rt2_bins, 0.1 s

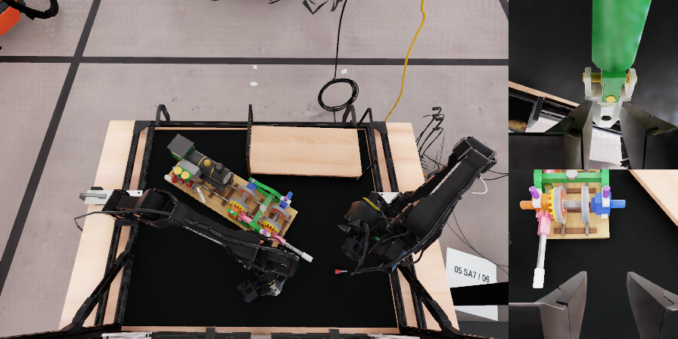R -78 -231 216, 35 53 -77, 85 -53 2, 28. L -247 -48 60, -45 -29 -84, 55 -83 0, 17. Camera -297 6 1043, 41 1 -91, 1 -100 -1

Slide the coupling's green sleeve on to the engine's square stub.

0 128 128 128 128 128 128 167 130 133 128 128 128 127 249
